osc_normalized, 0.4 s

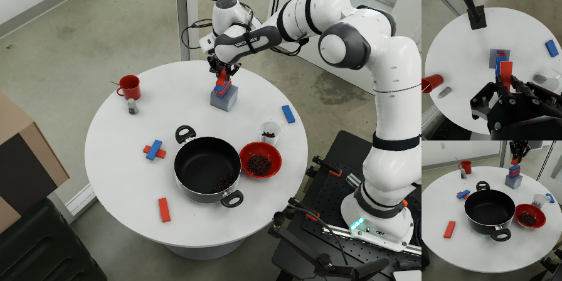R 667 -220 201, 2 -3 -100, -99 -14 -1, 29. Camera 170 679 1243, 30 -48 -82, -85 -53 1

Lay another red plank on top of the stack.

[0.026, -0.025, -0.063, 0.004, 0.000, -0.042, 1.00]
